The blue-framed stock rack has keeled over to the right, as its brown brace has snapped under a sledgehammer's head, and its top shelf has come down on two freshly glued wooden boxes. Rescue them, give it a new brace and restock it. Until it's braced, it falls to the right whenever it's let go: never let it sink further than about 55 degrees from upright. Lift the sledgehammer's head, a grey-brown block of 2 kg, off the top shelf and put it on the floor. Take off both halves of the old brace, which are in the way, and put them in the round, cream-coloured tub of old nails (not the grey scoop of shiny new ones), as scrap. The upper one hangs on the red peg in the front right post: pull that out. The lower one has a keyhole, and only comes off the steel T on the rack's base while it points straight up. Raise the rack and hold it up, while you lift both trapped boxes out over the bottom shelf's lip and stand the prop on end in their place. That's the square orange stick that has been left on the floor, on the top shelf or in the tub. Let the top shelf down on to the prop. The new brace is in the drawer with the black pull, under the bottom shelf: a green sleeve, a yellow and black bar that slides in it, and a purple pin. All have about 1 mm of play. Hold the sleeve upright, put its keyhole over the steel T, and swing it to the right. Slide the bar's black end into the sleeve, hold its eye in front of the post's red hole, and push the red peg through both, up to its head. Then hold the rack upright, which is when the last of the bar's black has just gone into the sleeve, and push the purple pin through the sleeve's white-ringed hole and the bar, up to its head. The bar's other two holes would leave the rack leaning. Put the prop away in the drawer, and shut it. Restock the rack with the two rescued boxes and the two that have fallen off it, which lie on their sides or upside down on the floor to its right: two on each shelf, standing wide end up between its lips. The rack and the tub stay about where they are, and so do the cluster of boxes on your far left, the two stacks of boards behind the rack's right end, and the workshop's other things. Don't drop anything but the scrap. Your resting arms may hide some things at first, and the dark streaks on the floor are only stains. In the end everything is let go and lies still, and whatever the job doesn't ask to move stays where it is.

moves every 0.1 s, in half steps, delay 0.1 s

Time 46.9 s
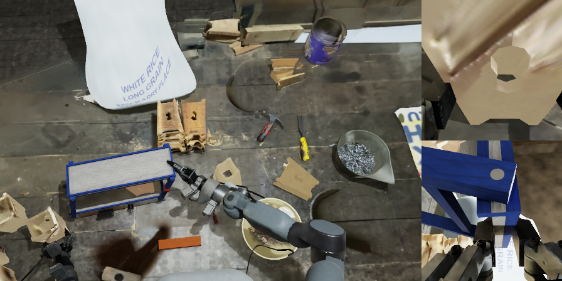C565 R463804371417500556500400499016e586752286 L346861322453535581587501549086e407763211

R490496495
R490496495
R490496495
R490496495
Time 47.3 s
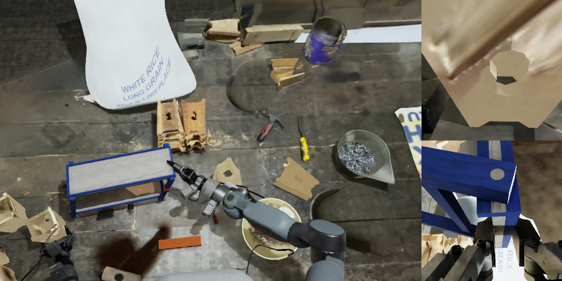C565 R463804371417500556500400499016e586752286 L345861322452534581586501550089e407763210

R490496495
R490496495
R490496495
R490496495
R490496495
R490496495
R490496495
R490496495
R490496495
R490496495
R490496495
R490496495
R490496495
R490496495 L511492479
R490496495 L524484460
R490496495 L537480443
R490496495 L545472439
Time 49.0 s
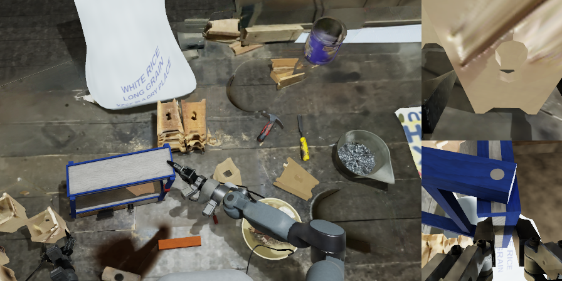C565 R463804371417500556500400499016e586752286 L349859315452535580586501551089e408761203

R490496495 L552472456500504500500e523482432
R490496495 L555474478e529490448
R490496495 L569474508503506497500
R490496495 L585476529501510499500
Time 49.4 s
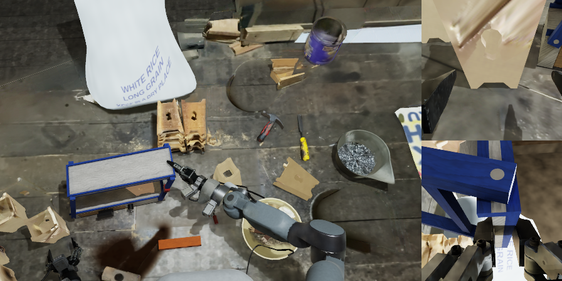C565 R463804371417500556500400499016e586752286 L360854309454535582587502548089e412758192

R490496495 L608478546501512499500
R490496495 L622476550501514499500e535512488
R490496495 L626474552501514499506e539514490
R490496495 L620472551503512497506
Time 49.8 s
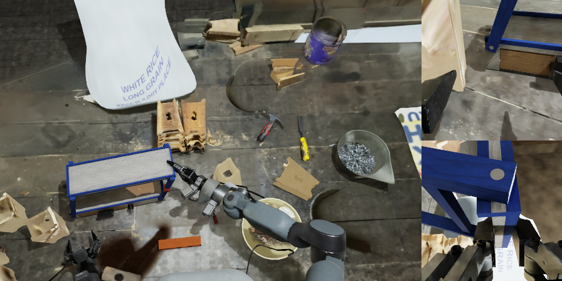C565 R463804371417500556500400499016e586752286 L385849319463535586592502539092e417759189

R490496495 L621472553503512497506
R490496495 L624472556501512499500
R490496495 L624472556503514497500
R490496495 L623470557503514497500
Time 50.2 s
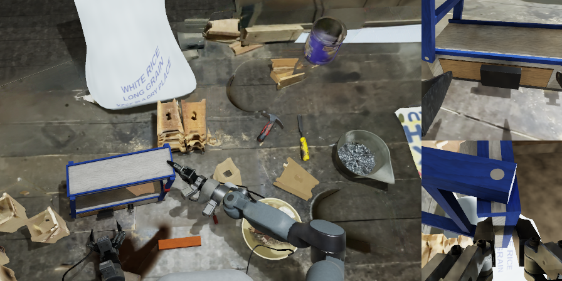C565 R463804371417500556500400499016e586752286 L407845328470535589595502532096e422762190

R490496495 L620472554500514497500
R490496495 L624470556502514496500
R490496495 L608472549503510497500
R490496495 L594478543501510499500
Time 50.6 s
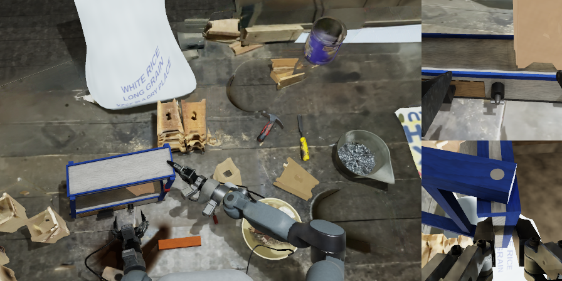C565 R463804371417500556500400499016e586752286 L430840338478535591597501523096e426765194

R490496495 L568484531501508499500e494510527
R490496495 L547486523e484506525
R490496495 L525492513
R490496495 L514496507
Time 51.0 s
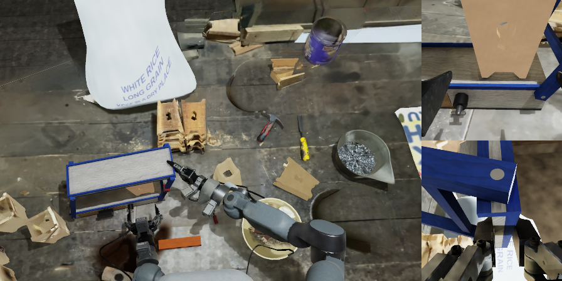C565 R463804371417500556500400499016e586752286 L440838342481535592598500520096e426767197

R490496495
R490496495
R490496495
R490496495
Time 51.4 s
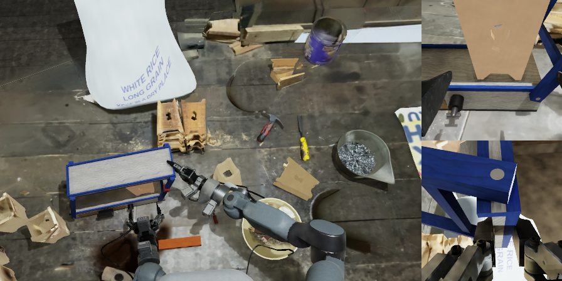C565 R463804371417500556500400499016e586752286 L440837342481535592598500520096e426768199

R490496495
R490496495
R490496495
R490496495
R490496495
R490496495
R490496495
R490496495 L494508524500502500500
R490496495 L490518546
R490496495 L480524571
R490496495 L478532581e494522580
R490496495 L478528575e490516576
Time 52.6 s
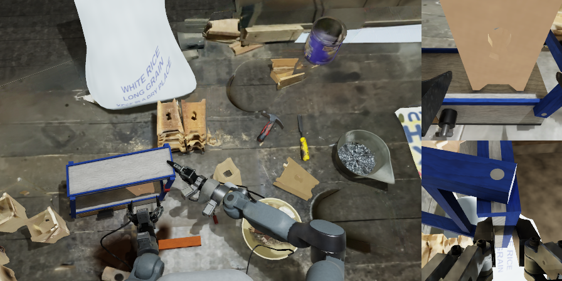C565 R463804371417500556500400499016e586752286 L437842355482535592598499519096e427770208

R490496495 L484522560
R490496495 L490518541
R490496495 L494514532
R490496495 L496508517500502500460
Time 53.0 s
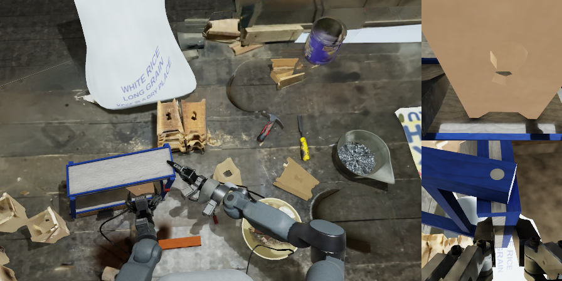C565 R463804371417500556500400499016e586752286 L435846364482535592598500519096e426773219

R490496495 L500504506500502500460e490498509
R490496495 L499502499499500501466
R490496495 L499502499499500501471
R490496495 L499502499500500500471
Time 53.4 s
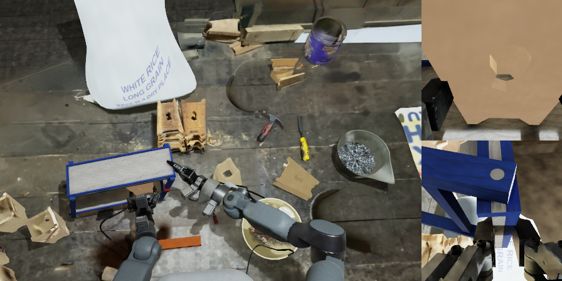C565 R463804371417500556500400499016e586752286 L435846365483535592598500519082e425773221

R490496495 L499502499500500500471
R490496495
R490496495
R490496495
R490496495
R490496495
R490496495
R490496495
R490496495
R490496495
R490496495
R490496495
R490496495
R490496495
R490496495 L499484499
R490496495 L499466499
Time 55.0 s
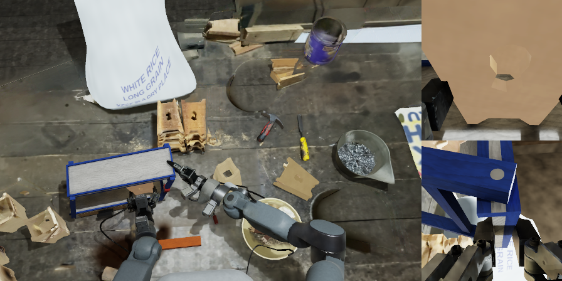C565 R463804371417500556500400499016e586752286 L435846365482536592598501519082e425772220

R490496495 L505462490
R490496495 L512462487
R490496495 L519476452
R490496495 L522482425e480480441
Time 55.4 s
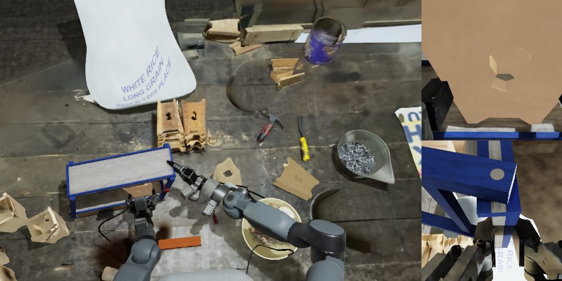C565 R463804371417500556500400499016e586752286 L435842359482536591598501519082e423770213

R490496495 L530488407e482476431
R490496495 L531488406
R490496495 L528486417
R490496495 L520486429
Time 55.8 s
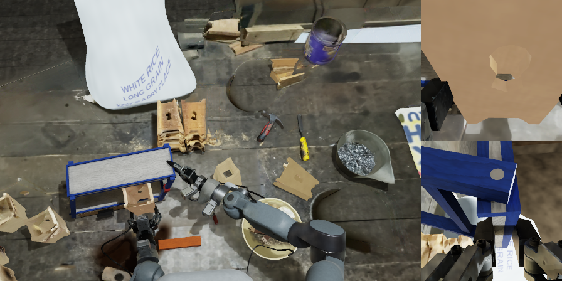C565 R463804371417500556500400499016e586752286 L439842339482536591598501519082e420766201

R490496495 L497484452
R490496495 L479486465504498499490
R490496495 L437486465504494499490
R490496495 L415486458504492499490
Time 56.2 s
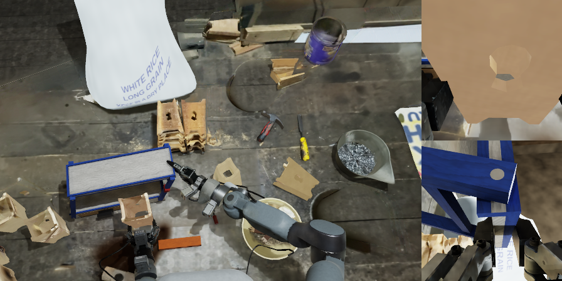C565 R463804371417500556500400499016e586752286 L434842328481536591598500521082e416761192

R490496495 L388488449504488502490
R490496495 L390488448503488500490
R490496495 L384492445503490500490
R490496495 L386492446504490499490e485464462
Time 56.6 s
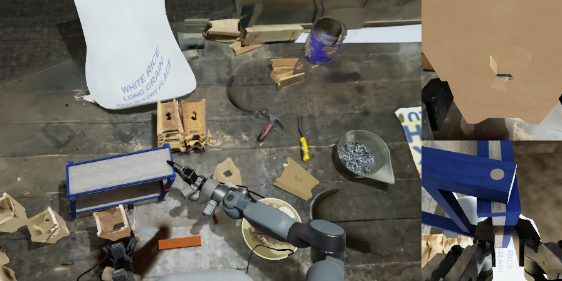C565 R463804371417500556500400499016e586752286 L410842316472536589596501529082e410753186

R490496495 L385502442503488500490e498472464
R490496495 L382506439503486500490
R490496495 L383510440503486503490
R490496495 L383514440503486503490
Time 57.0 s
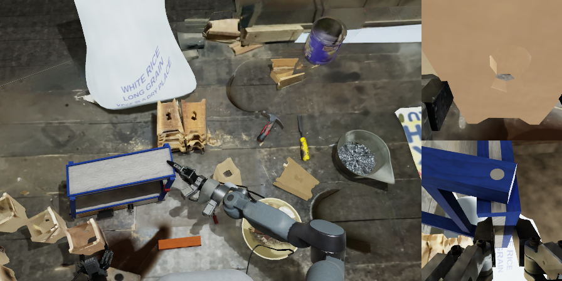C565 R463804371417500556500400499016e586752286 L386844303464535586592501539082e408748180

R490496495 L388522439503488500490e519500486
R490496495 L386524438501488501490e529510488
R490496495 L396524443501486501490
R490496495 L411520453503488503490
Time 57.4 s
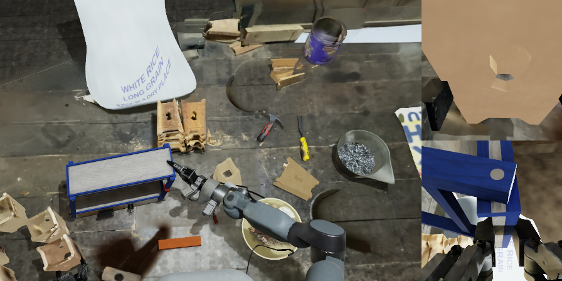C565 R463804371417500556500400499016e586752286 L364850290456536582588500547082e410748179

R490496495 L441518475504492502490e526526512
R490496495 L461520486504496502490e535532512
R490496495 L480528496
R490496495 L487532503
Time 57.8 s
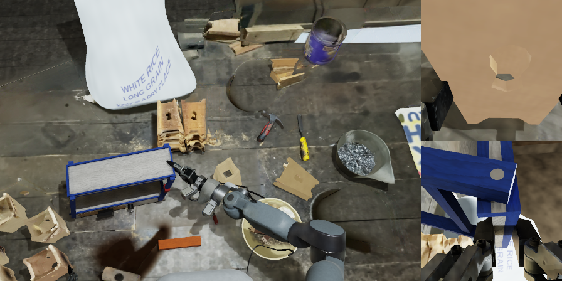C565 R463804371417500556500400499016e586752286 L356857284453535581586501550082e414753181

R490496495 L498526510
R490496495 L501518510e536530519
R490496495 L501504510503500500514e532520509
R490496495 L498500507503498500514
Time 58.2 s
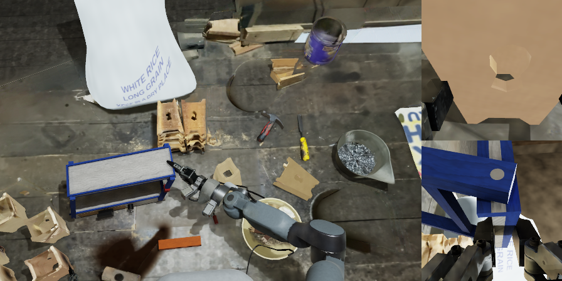C565 R463804371417500556500400499016e586752286 L355861285453535581586500550087e418757185

R490496495 L502498506501500501512
R490496495 L505494509501500501505
R490496495 L504494510
R490496495 L505494509
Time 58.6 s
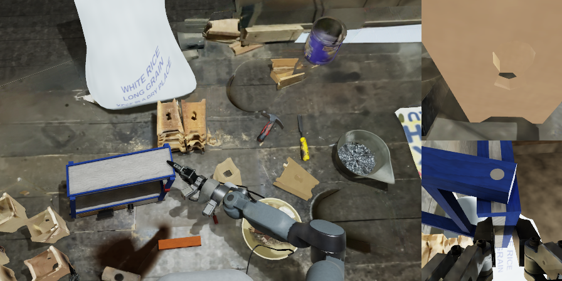C565 R463804371417500556500400499016e586752286 L355861285452535581586501551095e419758186

R490496495 L502496506
R490496495 L501496504
R490496495
R490496495
R490496495
R490496495
R490496495
R490496495
R490496495
R490496495
R490496495
R490496495
R490496495
R490496495
R490496495 L512492481
R490496495 L522484462
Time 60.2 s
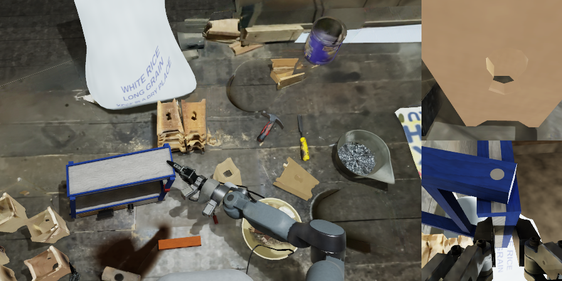C565 R463804371417500556500400499016e586752286 L356860285452534581586501551095e420757183

R490496495 L535482440
R490496495 L541474434e546470440
R490496495 L547478450498498494500e552472444
R490496495 L543482467496492490500
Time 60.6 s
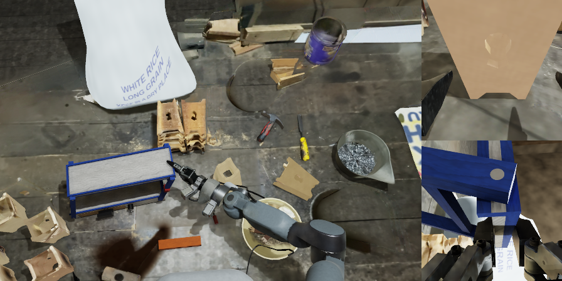C565 R463804371417500556500400499016e586752286 L364857273452536580586500551095e426752174

R490496495 L557482501493488483496
R490496495 L575488519487484474500
R490496495 L602482543487480464492
R490496495 L619478553484476458493e513480478
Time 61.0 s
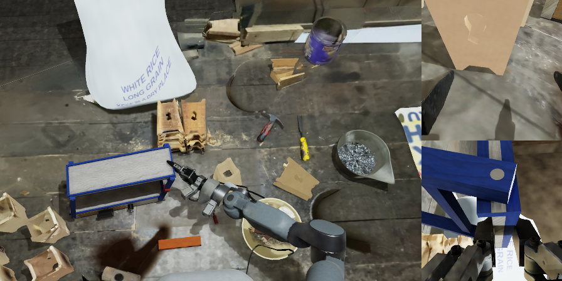C565 R463804371417500556500400499016e586752286 L377856274450553569577491563091e433747167

R490496495 L630474559483474456491e505494493
R490496495 L632474562483476456493
R490496495 L631476563484476455491
R490496495 L626476564484474455493e523548544
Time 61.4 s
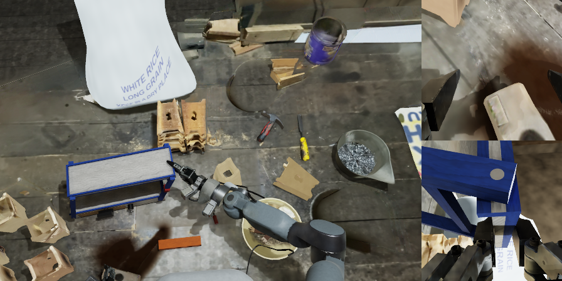C565 R463804371417500556500400499016e586752286 L403854282459577548557481580081e439750169

R490496495 L622476563484472458491e518558559
R490496495 L625478563481474458494
R490496495 L627480562483474456492
R490496495 L622480563483472456495e542562596
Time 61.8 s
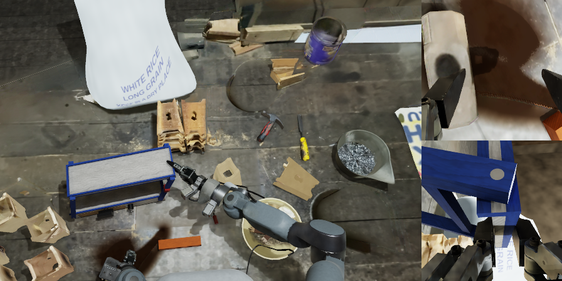C565 R463804371417500556500400499016e586752286 L428851292478593528532480593071e446761182

R490496495 L618484558483472456500e521556602
R490496495 L617484560481474458500
R490496495 L615488551480474459500
R490496495 L606490550482474462500e487530591
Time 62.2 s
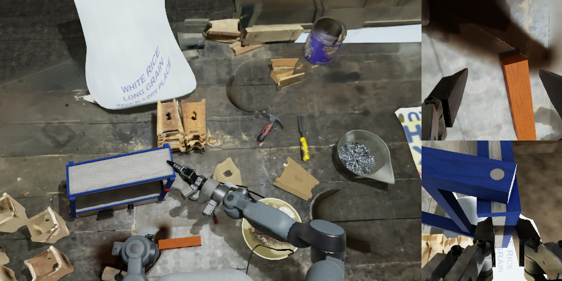C565 R463804371417500556500400499016e586752286 L453848302505599511506488599069e450771201

R490496495 L587494538486480469500e442520570
R490496495 L569496530487486477500
R490496495 L544498520491492484500
R490496495 L530500513494494490500e460502533
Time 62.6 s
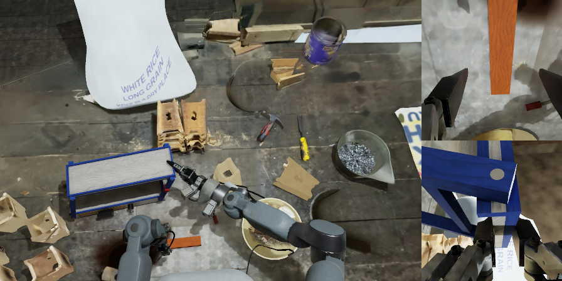C565 R463804371417500556500400499016e586752286 L468847309523597505492497600069e442774214

R490496495 L517502504495496494500e472500517
R490496495 L500502503
R490496495
R490496495
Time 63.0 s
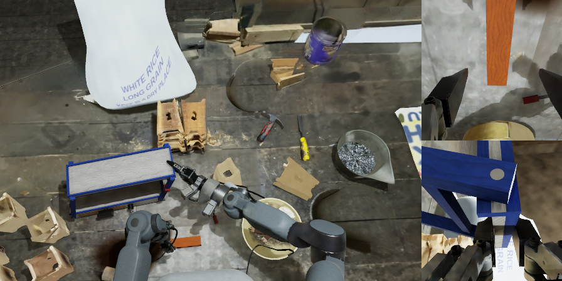C565 R463804371417500556500400499016e586752286 L470847309526597503490500600069e438775217

R490496495
R490496495
R490496495
R490496495
R490496495
R490496495
R490496495
R490496495
R490496495
R490496495 L506526500
R490496495 L511550501
R490496495 L520574496e481498509
R490496495 L523588496e474498515
R490496495 L515582492
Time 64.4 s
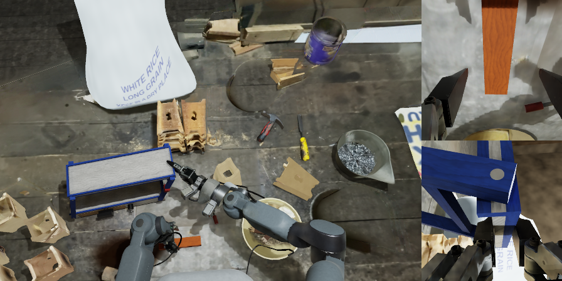C565 R463804371417500556500400499016e586752286 L473860310526596504490499600069e437775218

R490496495 L515566492
R490496495 L513546499e479498519
R490496495 L510536499e465496521
R490496495 L499520499500502503460
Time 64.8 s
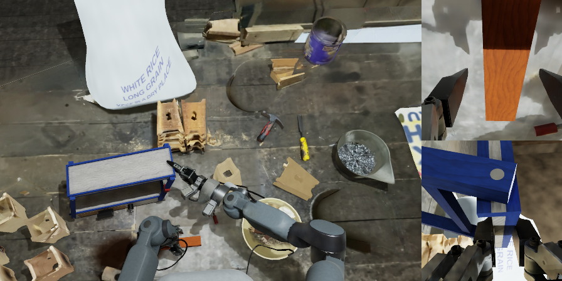C565 R463804371417500556500400499016e586752286 L476870310526596503490499599069e434775221

R490496495 L500506497500502500460
R490496495 L499500501500500500461
R490496495 L499500501500500500480
R490496495 L499500501500500500484
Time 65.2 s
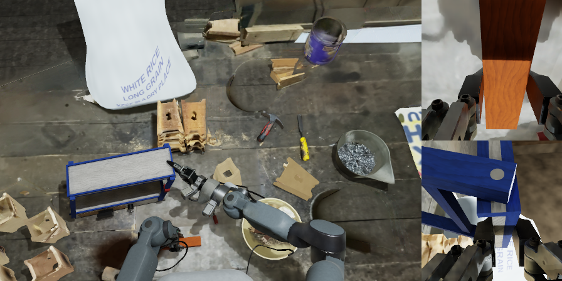C565 R463804371417500556500400499016e586752286 L476871309526596502491500600036e432774223

R492496494 L499500501501500501484
R490496495 L499500501501500501484
R490496495
R492496494
R493498495
R493498495
R493498495
R495498497
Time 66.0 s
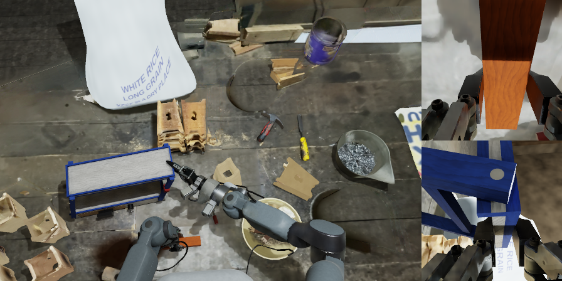C565 R462804371417500556500400499016e586753286 L476871309526597503491499600036e432774222

R496498496
R497498497
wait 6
L500480500
L500460500
L497450505504504502490e456490504
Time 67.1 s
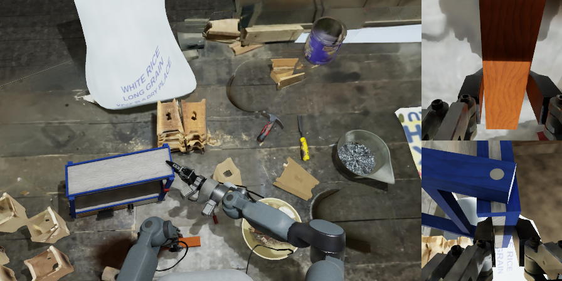C565 R462804371417500556500400499016e585753286 L476868309525597502491500600036e430774222

L491454511508508506490e444488509
L472462520517518519490
L464464526522526528490
L454466527528532534490
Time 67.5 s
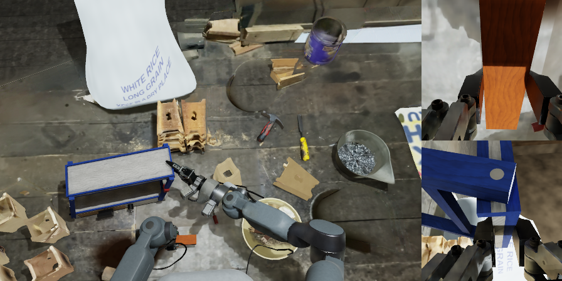C565 R462804371417500556500400499016e585753286 L469861312512599511503489599036e421771222

L450468528530534537490
L449468527529536539490e446478505
L452470521527536537490e447476504
L450468528529536539490
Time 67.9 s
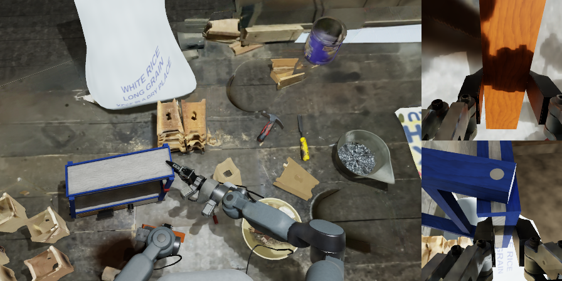C565 R462804371417500556500400499016e585753286 L457854318489594532533473591036e411767222

L450470525529534539490
L449472521529534539490
L446474521527534540490
L446476521527534540490
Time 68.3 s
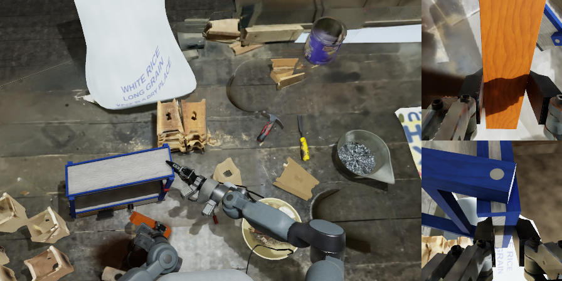C565 R462804371417500556500400499016e585753286 L445847324473578557562469572036e402762222

L445478519526534538490
L441480518525534540490
L439478519527534540490e473476479
L439478519527532540490e479478476
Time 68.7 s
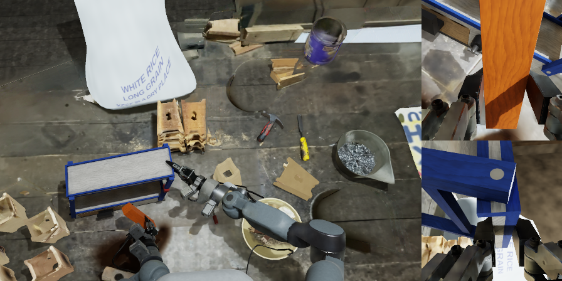C565 R462804371417500556500400499016e585753286 L433840330472551581588480543036e393756220

L434484516526530541490
L442484519523526535490
L448490514519522531490
L464490513514516522490e497494487
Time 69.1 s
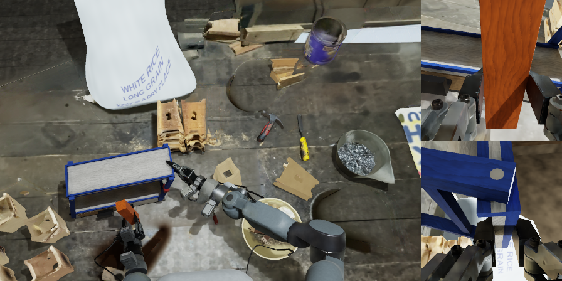C565 R462804371417500556500400499016e585753286 L425836333479532592597495524036e390753217

L470492511509512516490e503498482
L480496504504504507490
L487500501
L496498501
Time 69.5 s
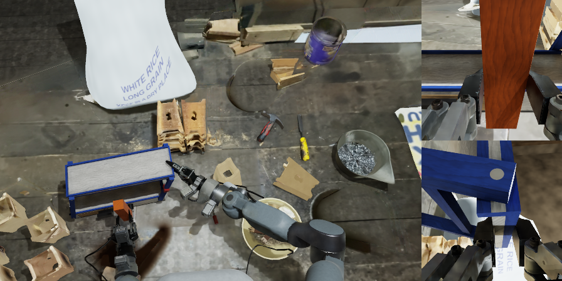C565 R462804371417500556500400499016e585753286 L421836334482527594598501519036e390752216

L497498503
L497498503
L497498503
L497498503
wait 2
L494500521
L490500541
L486498566
L484498578e521524521
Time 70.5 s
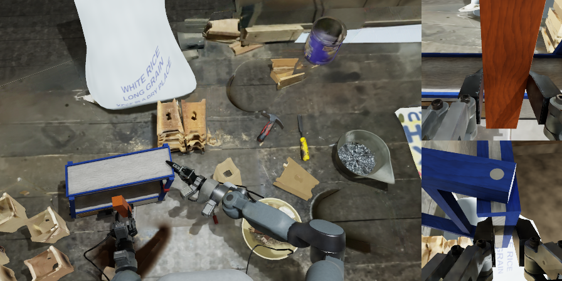C565 R462804371417500556500400499016e585753286 L420836341481528594598500519036e391754219

L481496581e526526520
L477500574
L481502557
L489504542
